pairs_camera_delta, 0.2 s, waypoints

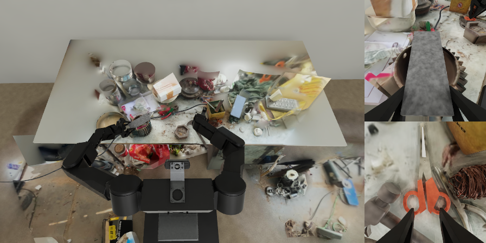R 131 24 1415, 9 25 96, 93 31 -17, 32. L -339 30 1331, 73 -26 64, 59 71 -38, 54. Camera 1293, 0 -47 -88

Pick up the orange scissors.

R: position x=+0 y=+1 z=+4 rotation rx=-1.2 ry=-0.9 rz=-0.7 grip=-1 | L: position x=+0 y=+0 z=+0 grip=-41
